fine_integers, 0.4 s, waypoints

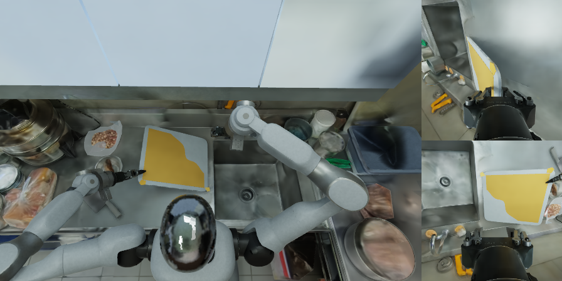R 433 -96 428, 35 24 -91, 0 97 26, 60. L 370 285 183, 47 -56 -68, 1 77 -63, 24. Camera -97 -39 1279, 52 -2 -86, -1 -100 2
43260,-9553,42796,666,27674,3658,5956,37002,28535,18324,-2115,25112,-8993,2357

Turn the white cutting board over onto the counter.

43337,-9527,42886,660,27654,3680,5957,37163,32342,10075,-2860,24312,-11174,0
